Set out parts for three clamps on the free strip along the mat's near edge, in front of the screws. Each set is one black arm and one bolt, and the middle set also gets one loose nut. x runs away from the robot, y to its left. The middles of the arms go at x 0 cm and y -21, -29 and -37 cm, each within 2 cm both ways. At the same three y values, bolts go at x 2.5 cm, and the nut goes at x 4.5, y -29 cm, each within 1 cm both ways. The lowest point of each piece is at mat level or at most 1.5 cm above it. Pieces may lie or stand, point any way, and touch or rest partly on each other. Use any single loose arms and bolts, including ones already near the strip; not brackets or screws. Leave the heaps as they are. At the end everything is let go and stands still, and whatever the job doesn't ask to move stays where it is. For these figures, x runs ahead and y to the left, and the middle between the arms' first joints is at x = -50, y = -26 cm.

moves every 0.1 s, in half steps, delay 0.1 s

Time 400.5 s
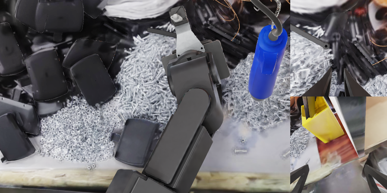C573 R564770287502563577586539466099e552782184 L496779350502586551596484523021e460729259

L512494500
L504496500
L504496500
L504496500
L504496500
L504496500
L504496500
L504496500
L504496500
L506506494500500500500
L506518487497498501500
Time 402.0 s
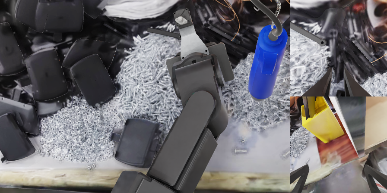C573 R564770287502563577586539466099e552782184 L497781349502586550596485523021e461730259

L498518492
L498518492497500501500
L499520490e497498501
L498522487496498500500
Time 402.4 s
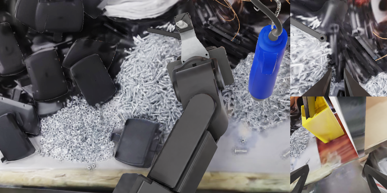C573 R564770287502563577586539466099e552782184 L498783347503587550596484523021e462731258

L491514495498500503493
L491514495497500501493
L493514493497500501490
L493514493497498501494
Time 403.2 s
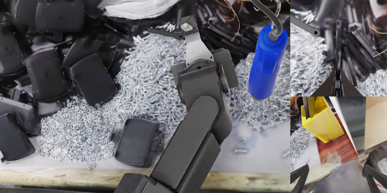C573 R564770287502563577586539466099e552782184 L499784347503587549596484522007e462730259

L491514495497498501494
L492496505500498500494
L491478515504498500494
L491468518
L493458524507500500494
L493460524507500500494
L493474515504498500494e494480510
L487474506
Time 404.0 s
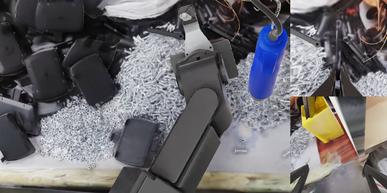C573 R564770287502563577586539466099e552782184 L499778350503585552596484522007e462727260

L477466502
L476478504
L488490504
L497502501
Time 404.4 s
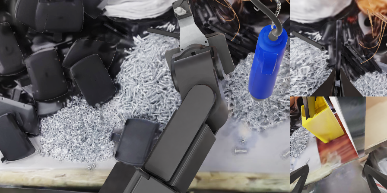C573 R564770287502563577586539466099e552782184 L497773351502585553596484523007e459726261

L498502499
L497504498
L497504498
L497504498
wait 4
L494500501
L494500501
L494502501
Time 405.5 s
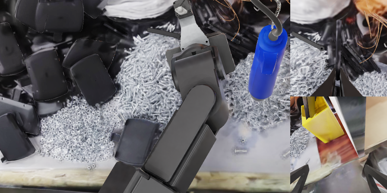C573 R564770287502563577586539466099e552782184 L498772351502585553596483522007e458727260

L496502500
L496504500
L496500479501506498494
L498498457502512497494
L495500443508524495494
L497502437509534494494
L494492437510536492494
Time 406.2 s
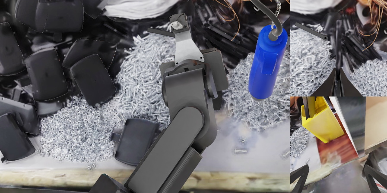C573 R564770287502563577586539466099e552782184 L496772343510584554598481512007e448734257

L493488435507536493494
L497490428504538493494
L498494423504536493494
L499498422503534495494
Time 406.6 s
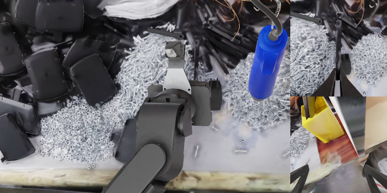C573 R564770287502563577586539466099e552782184 L494770330527581552596477486007e431742249

L504500420501534498494
L506500445500522500494
L515500446500520500494
L524504435497526501494
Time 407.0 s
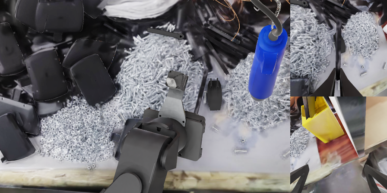C573 R564770287502563577586539466099e552782184 L494770319536580547592477469007e422745244

L520508437496524502494
L526510443497522505494
L539508444499524506494e508510495
L546508444499522506494e513510498
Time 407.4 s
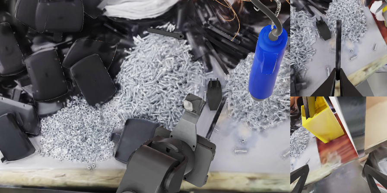C573 R564770287502563577586539466099e552782184 L500771306542582539586479453007e420746242

L555514452498520508494
L575512455498522511494
L581510461498522511494
L579510476501520514494
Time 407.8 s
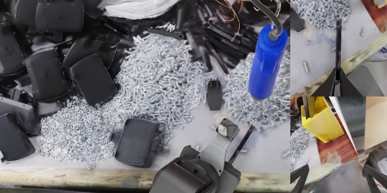C573 R564770287502563577586539466099e552782184 L508775297540586532580484443007e423747242

L569510491502516515494
L560516495501512514494e555472536
L540518499500506512494e539472531
L528518503500504512494
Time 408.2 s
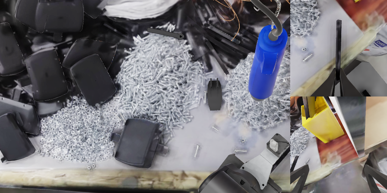C573 R564770287502563577586539466099e552782184 L522776292536589528573492432007e434744248

L526518504499504509494
L525518501500504507494
L520514505500502507494
L517510506501502506494e520480517
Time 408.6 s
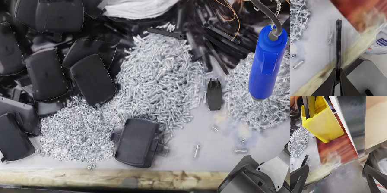C573 R564770287502563577586539466099e552782184 L527780292531591527571496430007e440741252

L513504506e513478517
L506506506
L504512505
L505518503
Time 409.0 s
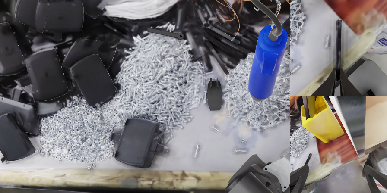C573 R564770287502563577586539466099e552782184 L529781293530591528570499429007e441739253

L507518500
L508512498
L506506499e509492505
L506504499e507492507
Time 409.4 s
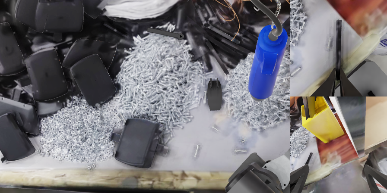C573 R564770287502563577586539466099e552782184 L529783293530591528571499429007e442739254

L503506499
L502504501
L502504501
L502504501
L502504501
L502504501
L502504501
L500504500
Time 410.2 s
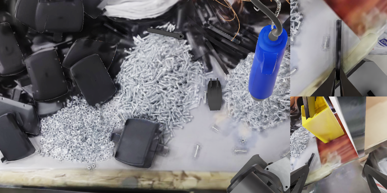C573 R564770287502563577586539466099e552782184 L530783293530591528570499429007e442738254

L500504500
L500504500
L498504499499500502514
L498504499499500502511
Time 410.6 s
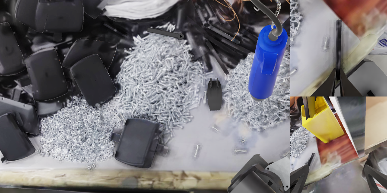C573 R564770287502563577586539466099e552782184 L530783293530591528570499429008e442738254

L498504499499500502508
L502504497
L501504498
L502504497
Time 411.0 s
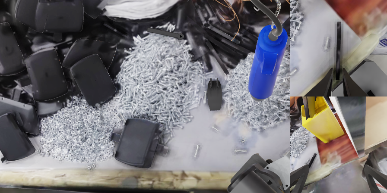C573 R564770287502563577586539466099e552782184 L530783293529591528571499429017e442738254

L501490506
L502476513
L480462509500494496500
L465456500502490489500
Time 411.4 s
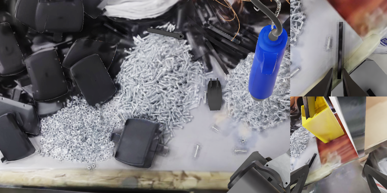C573 R564770287502563577586539466099e552782184 L529782294528592527572499430017e441737254

L442462495500482481500
L428466498498476477500
L450486493498484485500e444508480
L456486503499484486500e452504482
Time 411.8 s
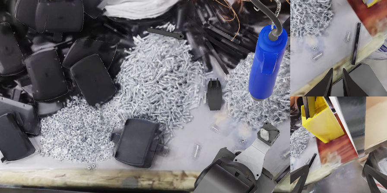C573 R564770287502563577586539466099e552782184 L518776296533589530580490441017e432738252

L447480514501478484500
L453478516502482485500
L450492521498480487500
L454488533499476483500
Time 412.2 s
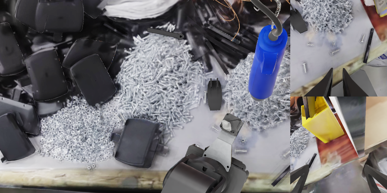C573 R564770287502563577586539466099e552782184 L509773299537586535586482453017e424739248

L463486529501482487500
L455494538499478490500
L460496550498472487500
L464498543499476490500
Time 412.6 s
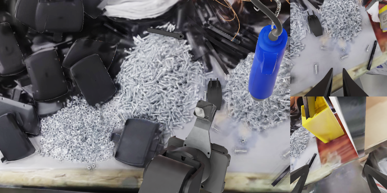C573 R564770287502563577586539466099e552782184 L503770306540582541590474465017e421741246

L472502546498476492505
L477504556499470490505
L486502545499478490500
L494500548498478492500
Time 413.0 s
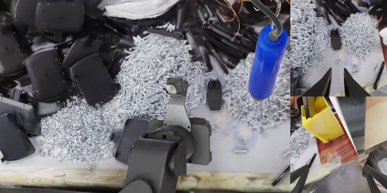C573 R564770287502563577586539466099e552782184 L497770316536580548593468482021e423742246

L491500565499470490500
L497502550498478492500e538510507
L498496553497476493500
L497496569500468493500
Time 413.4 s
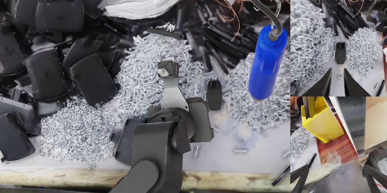C573 R564770287502563577586539466099e552782184 L497772324533579551593463496021e429744247

L502496553499478494500
L505498553496478495500
L502502565496468495500
L507502549494476494500
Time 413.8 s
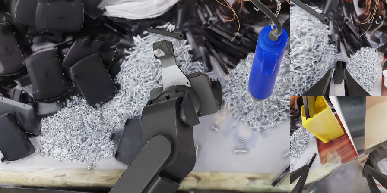C573 R564770287502563577586539466099e552782184 L496773337524579557590461516021e440742251

L515502540494482494500
L506508544495478497500
L505510541493478496500
L512502531493486496500
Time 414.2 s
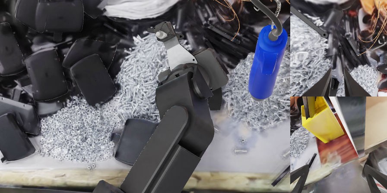C573 R564770287502563577586539466099e552782184 L498774345518580558587459529021e450737255

L505508522495490497500
L499512521497492498500
L503512514497494498500
L507506511498494499500
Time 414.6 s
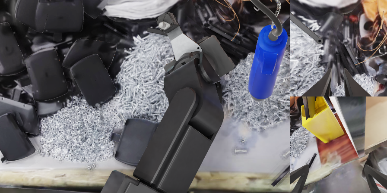C573 R564770287502563577586539466099e552782184 L500776351515581557583459537021e458731258

L509502512
L509502512499496497500
L504504512497494498500
L505502508
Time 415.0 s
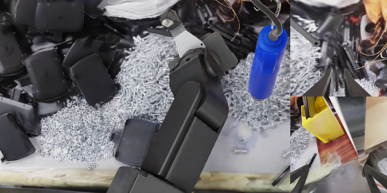C573 R564770287502563577586539466099e552782184 L501778353513581557582459540021e462728260

L502498504
hold
L502496501
L503494502
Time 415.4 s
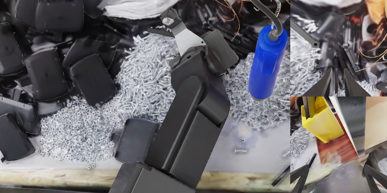C573 R564770287502563577586539466099e552782184 L501778353512582555582460542021e463725261

L503494502
L503494502
L503494502
L503494502
L503494502
L503496502
L503496502
L502496501
L502496501
L502496501
hold
L504502500500508500500
L508506498499514502500
L501508498499516506500
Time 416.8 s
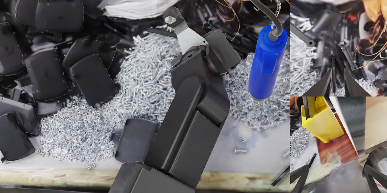C573 R564770287502563577586539466099e552782184 L503778353516582555582458538021e463725261

L498510499498516508500
L489508503499508506500
L485502505
L489498503
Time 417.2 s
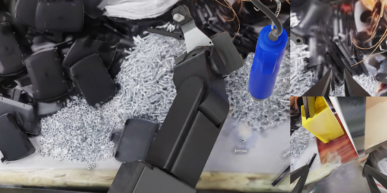C573 R564770287502563577586539466099e552782184 L505779352519583552586460531021e464724261

L489500503
L491500504
L488500504
L491498504
L491498504
L491498504
L491498504
L491498504
L491498504
